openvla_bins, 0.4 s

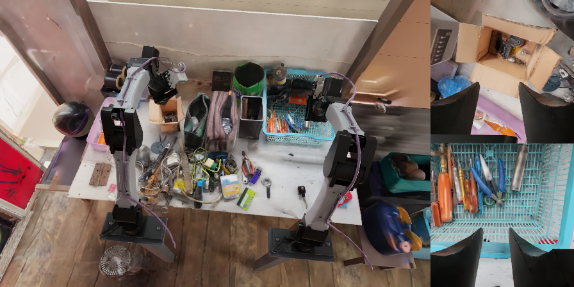R 400 -108 1068, 4 -9 99, 99 10 -3, 34. L -223 -197 1077, 29 17 94, 39 88 -28, 53. Camera 1031, 2 -50 -86

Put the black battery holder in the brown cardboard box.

128 128 128 128 128 128 103 127 140 123 120 128 129 157
